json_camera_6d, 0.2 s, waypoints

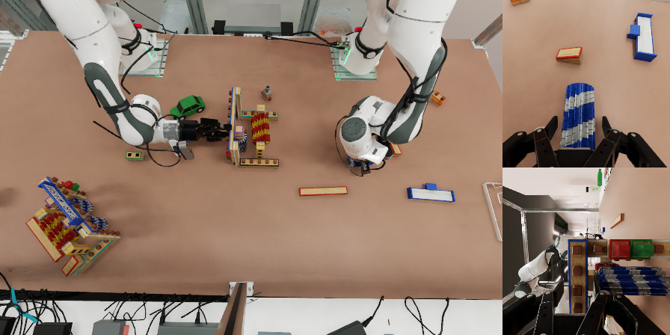R -77 -131 847, 100 1 0, 0 32 95, 53. L 460 -32 969, 49 22 84, 13 94 -32, 78. Camera 935, 0 -32 -95
{"right": {"position": [-0.077, -0.131, 0.847], "rotation": [-0.006, 0.948, -0.319, 0.000, 0.319, 0.948], "gripper": 0.053}, "left": {"position": [0.460, -0.032, 0.969], "rotation": [0.859, -0.269, -0.435, 0.132, 0.938, -0.320], "gripper": 0.078}}

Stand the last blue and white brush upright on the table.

{"right": {"position": [-0.077, -0.131, 0.847], "rotation": [-0.014, 0.948, -0.319, 0.000, 0.319, 0.948], "gripper": 0.054}, "left": {"position": [0.460, -0.033, 0.969], "rotation": [0.858, -0.270, -0.437, 0.134, 0.939, -0.317], "gripper": 0.079}}
